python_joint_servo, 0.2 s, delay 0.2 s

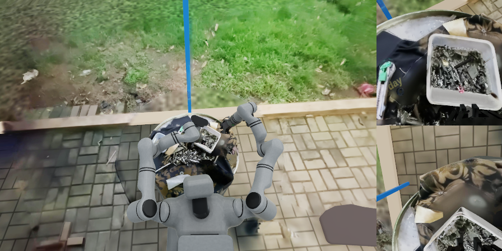R joints 73 74 -105 -45 -102 -91 291, 504 -179 146, 25 24 -94, -97 1 -26, 21. L joints -93 -91 125 67 106 82 -218, 438 -37 117, 32 -19 -93, -50 -87 1, 14. Camera -166 46 1204, 56 -1 -83, -4 -100 -2
right.servo_j([1.274, 1.298, -1.838, -0.793, -1.777, -1.584, 5.075])
right.gripper.move(0.021)
left.servo_j([-1.617, -1.586, 2.183, 1.174, 1.850, 1.430, -3.813])
left.gripper.move(0.014)

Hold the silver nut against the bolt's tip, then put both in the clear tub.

right.servo_j([1.242, 1.215, -1.795, -0.691, -1.723, -1.634, 4.917])
left.servo_j([-1.705, -1.720, 2.186, 0.815, 1.852, 1.314, -3.596])
left.gripper.move(0.000)
